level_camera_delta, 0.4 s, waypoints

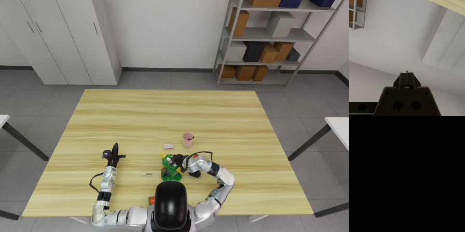R 12 862 431, -52 65 56, 72 -1 69, 12. L -311 850 500, -1 -10 100, -94 33 3, 0. Camera 1116, 2 76 65, 100 -3 0

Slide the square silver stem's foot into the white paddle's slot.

R499500499500500500513 L500500500500500500500
